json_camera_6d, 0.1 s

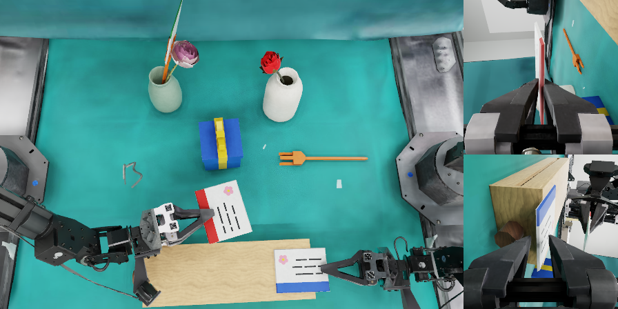R 182 217 732, -97 11 20, -22 -32 -92, 18. L -44 110 696, 95 -21 24, -16 36 92, 2. Camera 827, 2 -33 -94
{"right": {"position": [0.182, 0.217, 0.732], "rotation": [0.040, 0.940, -0.338, -0.224, -0.321, -0.920], "gripper": 0.018}, "left": {"position": [-0.044, 0.110, 0.696], "rotation": [0.283, 0.910, -0.304, -0.158, 0.357, 0.921], "gripper": 0.002}}

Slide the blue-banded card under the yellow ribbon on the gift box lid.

{"right": {"position": [0.182, 0.217, 0.732], "rotation": [0.040, 0.940, -0.338, -0.224, -0.321, -0.920], "gripper": 0.018}, "left": {"position": [-0.041, 0.108, 0.691], "rotation": [0.288, 0.908, -0.305, -0.141, 0.356, 0.924], "gripper": 0.000}}
